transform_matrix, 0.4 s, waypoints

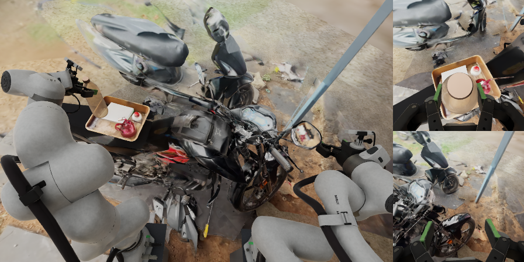R 354 -495 1199, 85 0 -53, 3 -100 4, 91. L 568 537 1197, 63 -30 -72, -50 -86 -7, 62. Camera -120 23 1950, 54 2 -84, 6 -100 2
right matrix: 0.533 0.026 0.845 0.354 0.045 -0.999 0.003 -0.495 0.845 0.036 -0.534 1.199; gripper: 0.091
left matrix: 0.597 -0.502 0.626 0.568 -0.406 -0.862 -0.304 0.537 0.692 -0.073 -0.718 1.197; gripper: 0.062

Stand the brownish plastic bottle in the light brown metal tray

left matrix: 0.599 -0.508 0.618 0.567 -0.415 -0.858 -0.303 0.552 0.684 -0.075 -0.725 1.132; gripper: 0.022
